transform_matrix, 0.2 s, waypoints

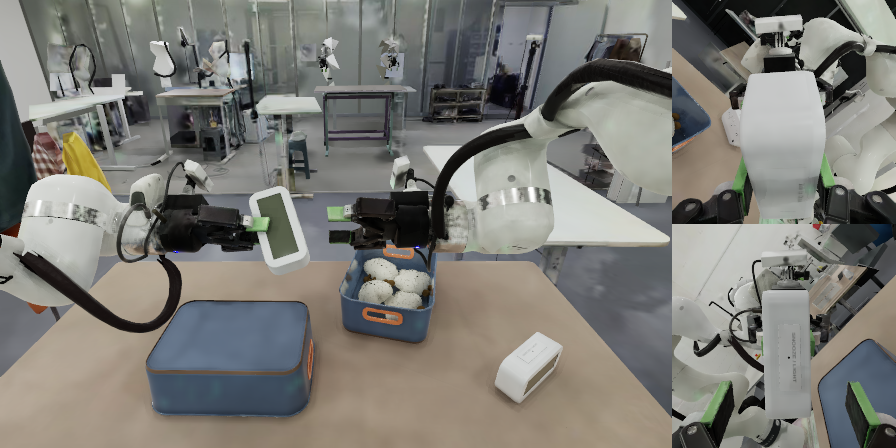R 466 -21 294, 1 100 0, 63 0 -77, 82. L 459 77 289, -2 -100 0, -65 1 76, 47. Camera -89 -43 568, 90 1 -44, 1 -100 -1
right matrix: 0.774 0.633 0.011 0.466 -0.011 -0.003 1.000 -0.021 0.633 -0.774 0.004 0.294; gripper: 0.082
left matrix: 0.763 -0.647 -0.018 0.459 -0.016 0.009 -1.000 0.077 0.647 0.763 -0.003 0.289; gripper: 0.047

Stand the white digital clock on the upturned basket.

right matrix: 0.774 0.633 0.012 0.466 -0.012 -0.005 1.000 -0.012 0.633 -0.774 0.004 0.294
left matrix: 0.763 -0.646 -0.017 0.458 -0.016 0.009 -1.000 0.077 0.646 0.763 -0.004 0.290; gripper: 0.007
